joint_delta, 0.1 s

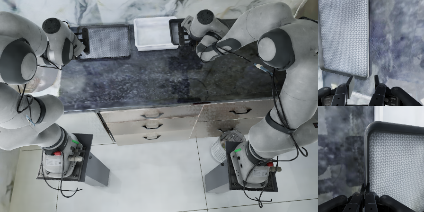R joints 13 25 12 -117 -41 161 -38, 615 -171 129, 40 4 -92, 91 12 40, 4. L joints -136 10 129 -159 -10 175 83, 489 443 170, 40 6 -91, -90 -13 -41, 40. Camera -280 -11 1125, 44 1 -90, 5 -100 1

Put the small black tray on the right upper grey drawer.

R460516509516521515442497 L500500500500500500500499
